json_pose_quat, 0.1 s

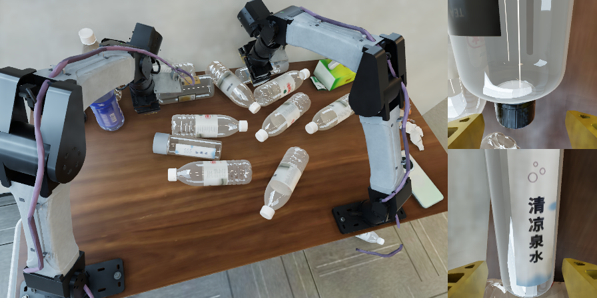R 489 -159 58, 34 -1 -94, -92 -22 -33, 59. L 444 160 50, 39 -5 -92, -92 -5 -38, 62. Camera -59 136 671, 42 -21 -88, -24 -96 12
{"right": {"position": [0.489, -0.159, 0.058], "rotation": [0.104, -0.768, 0.616, -0.139], "gripper": 0.059}, "left": {"position": [0.444, 0.160, 0.050], "rotation": [0.116, -0.707, 0.679, -0.161], "gripper": 0.062}}

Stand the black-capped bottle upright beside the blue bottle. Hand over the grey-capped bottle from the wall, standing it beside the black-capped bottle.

{"right": {"position": [0.497, -0.164, 0.035], "rotation": [0.103, -0.770, 0.613, -0.145], "gripper": 0.058}, "left": {"position": [0.458, 0.156, 0.036], "rotation": [0.114, -0.693, 0.687, -0.183]}}
